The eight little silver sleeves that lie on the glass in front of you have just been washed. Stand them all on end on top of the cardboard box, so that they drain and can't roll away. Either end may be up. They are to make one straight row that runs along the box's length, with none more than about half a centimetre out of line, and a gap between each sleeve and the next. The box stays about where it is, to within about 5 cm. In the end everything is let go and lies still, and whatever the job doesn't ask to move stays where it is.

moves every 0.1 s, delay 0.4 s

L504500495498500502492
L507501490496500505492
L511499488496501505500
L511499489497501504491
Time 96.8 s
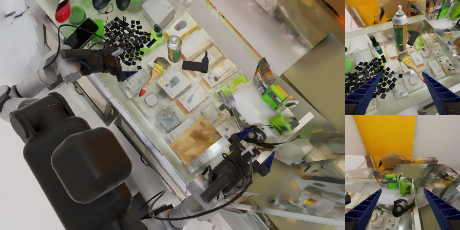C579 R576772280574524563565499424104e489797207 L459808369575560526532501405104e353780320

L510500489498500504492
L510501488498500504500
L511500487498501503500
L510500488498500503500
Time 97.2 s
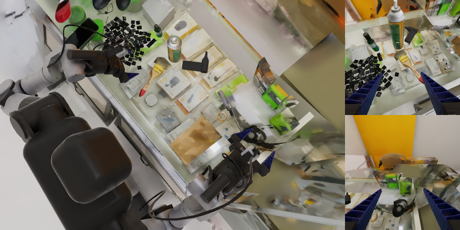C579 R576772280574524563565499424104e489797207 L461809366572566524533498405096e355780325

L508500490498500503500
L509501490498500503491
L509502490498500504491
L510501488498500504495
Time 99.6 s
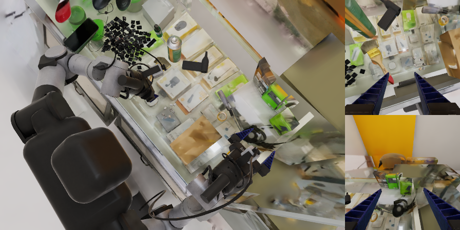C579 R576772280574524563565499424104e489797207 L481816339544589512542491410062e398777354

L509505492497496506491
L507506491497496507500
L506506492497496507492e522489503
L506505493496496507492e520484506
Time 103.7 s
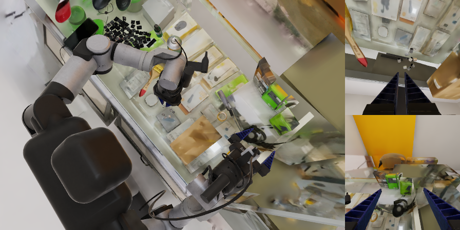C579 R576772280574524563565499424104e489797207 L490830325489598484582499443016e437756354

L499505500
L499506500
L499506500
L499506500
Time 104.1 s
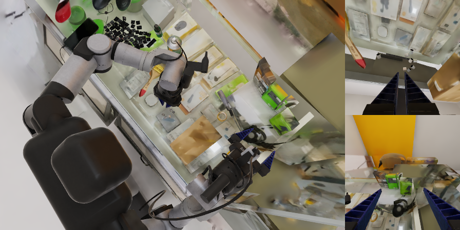C579 R576772280574524563565499424104e489797207 L490832325490598484582499443016e437755355

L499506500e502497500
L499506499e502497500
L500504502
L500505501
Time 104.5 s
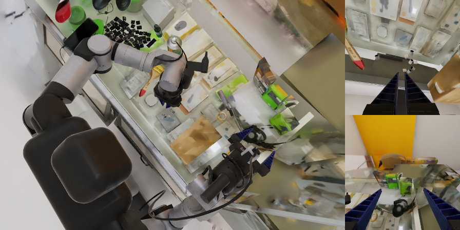C579 R576772280574524563565499424104e489797207 L490833325490598484582499443016e437756354

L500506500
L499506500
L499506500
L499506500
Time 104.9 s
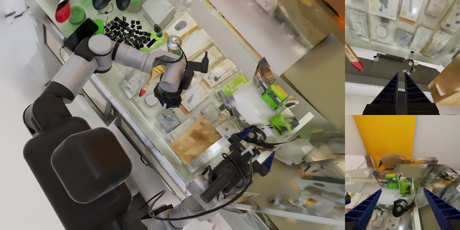C579 R576772280574524563565499424104e489797207 L490835325489598484582500443016e438755354

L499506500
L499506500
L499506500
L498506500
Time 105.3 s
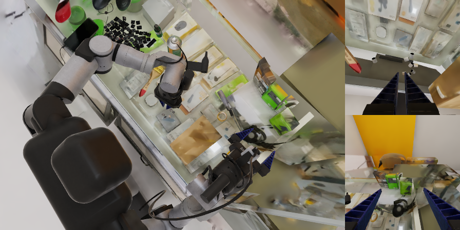C579 R576772280574524563565499424104e489797207 L490837325490598484582499443016e438756354

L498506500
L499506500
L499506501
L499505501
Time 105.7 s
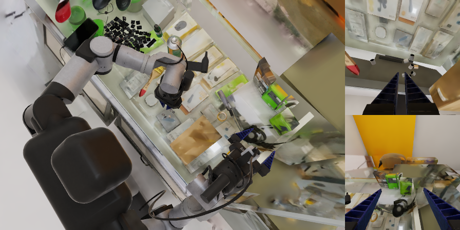C579 R576772280574524563565499424104e489797207 L490838325490598484582499443016e438757353

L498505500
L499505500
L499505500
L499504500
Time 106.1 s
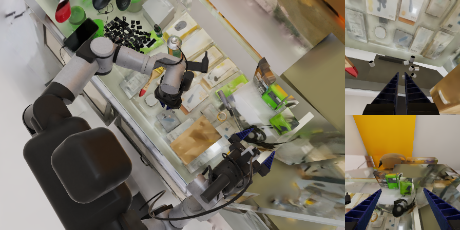C579 R576772280574524563565499424104e489797207 L490840325490598484582499443016e438757353

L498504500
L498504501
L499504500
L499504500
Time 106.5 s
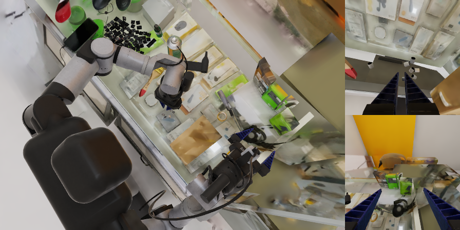C579 R576772280574524563565499424104e489797207 L490841325490598484582499443016e438758353

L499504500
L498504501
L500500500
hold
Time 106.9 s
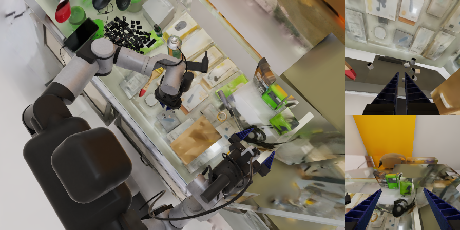C579 R576772280574524563565499424104e489797207 L490842325490598484582500443016e438758353

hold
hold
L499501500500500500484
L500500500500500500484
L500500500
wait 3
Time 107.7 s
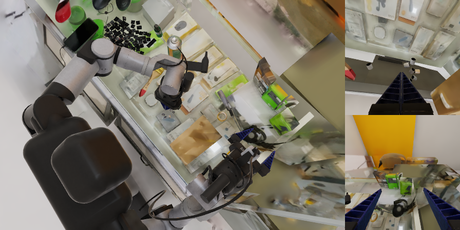C579 R576772280574524563565499424104e489797207 L490842324490598484582499443002e438758352

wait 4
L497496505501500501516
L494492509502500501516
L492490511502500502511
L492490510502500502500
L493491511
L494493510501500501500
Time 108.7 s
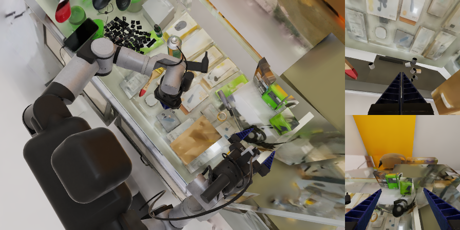C579 R576772280574524563565499424104e489797207 L489841326489598485582501443010e438758353

L496495507
L496496506501500501500
L495496508502500501500
L495496507
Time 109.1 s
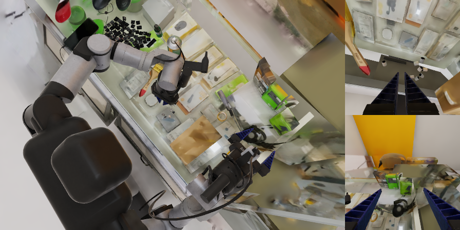C579 R576772280574524563565499424104e489797207 L486838330487598487582504443016e436755355

L495497507502500501500
L495498507502500502500
L496498506
L498498504
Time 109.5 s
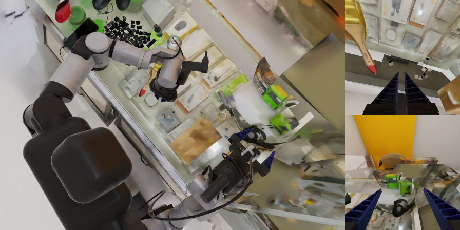C579 R576772280574524563565499424104e489797207 L484836333485598489582506444016e435754356

L497499504501500501500
L497499504e502493501
L497499505501500501500e502492502
L498499505
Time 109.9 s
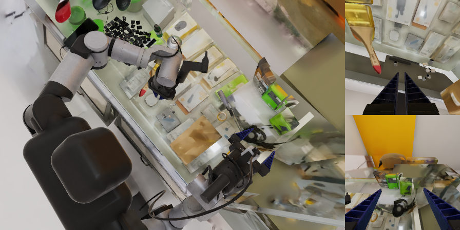C579 R576772280574524563565499424104e489797207 L483835336483598491582509444016e434753357

L498500504501500501500
L498500504502500501500
L498501504502500501500
L498501502
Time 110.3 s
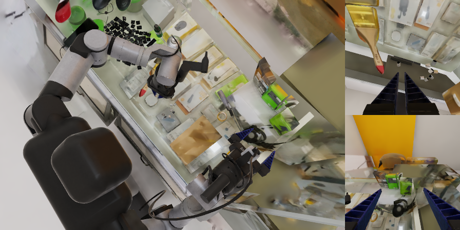C579 R576772280574524563565499424104e489797207 L481835337482598492582511444016e434751357

L498501502501500501500
L498502503501500502500
L498502503
L499502502502500501500e504495499
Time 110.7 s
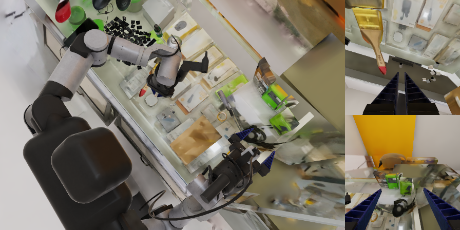C579 R576772280574524563565499424104e489797207 L481835339481598494582513445016e435751357

L499503502503500502500e506495498
L499503502502500502500
L499504501502499502500
L500502501
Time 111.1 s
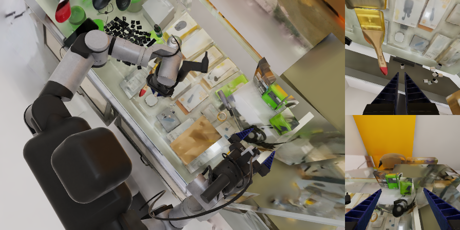C579 R576772280574524563565499424104e489797207 L480836340479598495582515445016e435751357

hold
hold
hold
hold
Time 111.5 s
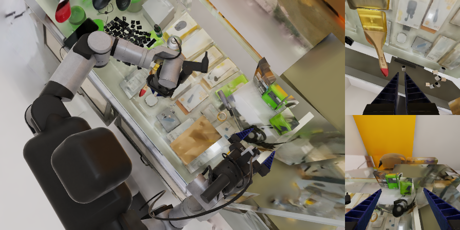C579 R576772280574524563565499424104e489797207 L479837340477597498582519446016e437750356

L500502500500502500500
L500504500
L500505499500502500500
L499505500
L499505500
L499505500
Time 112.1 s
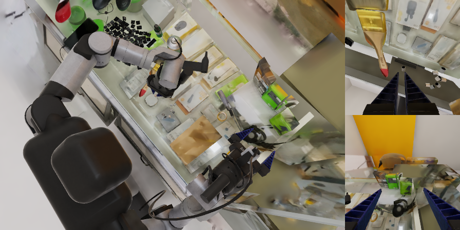C579 R576772280574524563565499424104e489797207 L480838340477597499582519446016e437750356

L499506499
L499506499
L499505499
L499505500
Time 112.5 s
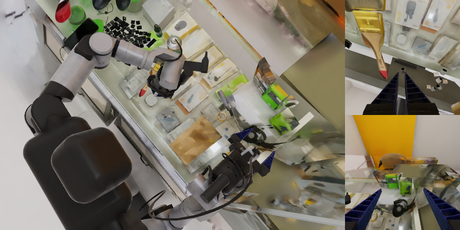C579 R576772280574524563565499424104e489797207 L480839340477597500581519444016e438751355

L499504500
L499503500500501500485
L500502499499501500485
L500501499499501500494
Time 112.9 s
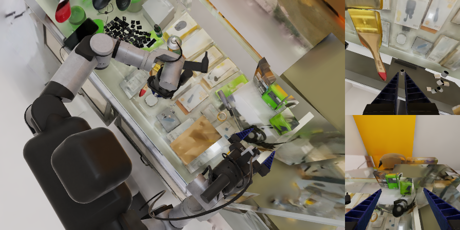C579 R576772280574524563565499424104e489797207 L480841340477597500581519444016e438752355

L500501499500500500494
L500501499500500500494
hold
hold
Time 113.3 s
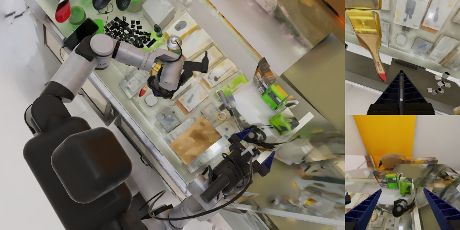C579 R576772280574524563565499424104e489797207 L480842340477597500580519443007e438752355

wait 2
L500495499500502498494
L501488498500504496494
L509480495501506491494
L517475490502509488494
L521476484502511486494
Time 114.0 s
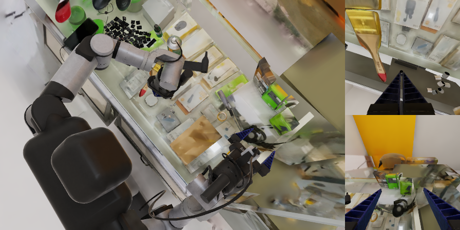C579 R576772280574524563565499424104e489797207 L480841340477597500580519443007e438752355

L525479482502512485494
L519485485501509489494
L513491489501506492494
L511494493501505493494
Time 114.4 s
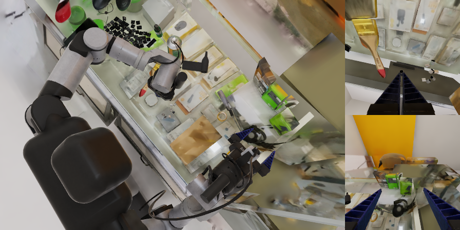C579 R576772280574524563565499424104e489797207 L484834337490599503576510435007e434748358

L511493492501505494494
L511493493501504494494
L512494491501505494494
L512494491501505494494
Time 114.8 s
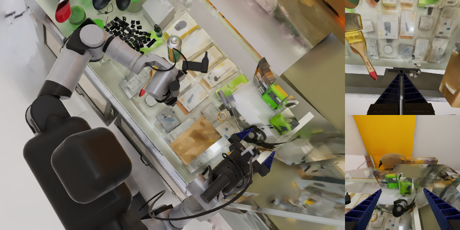C579 R576772280574524563565499424104e489797207 L491829332506600505568500427007e433745360

L512494491500505494494e499505500
L512495491500505493494e498506500
L510496491501504494494
L510496491501504494494
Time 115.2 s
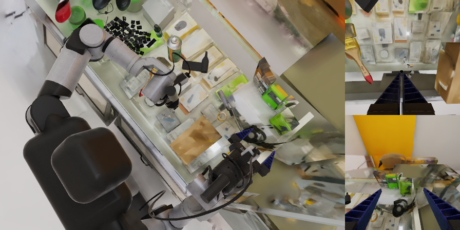C579 R576772280574524563565499424104e489797207 L496826328515599506563495422007e433745360

L512496491500505494494
L511497491500505494494
L511497491501505494494
L510497490501505495494
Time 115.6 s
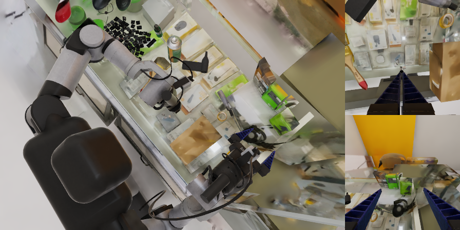C579 R576772280574524563565499424104e489797207 L500824325525597506557491418007e433746359

L510498491501504495494
L511498491501505494494
L510498490500505494494
L510499490500505494494
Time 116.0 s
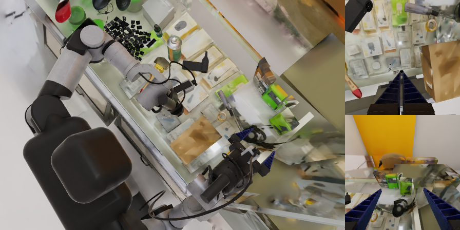C579 R576772280574524563565499424104e489797207 L505823321534594505550487414007e433747359

L510499491501505495494
L509499491501505495494
L510499491501505494494e499510498
L510500491501505494494e499511498
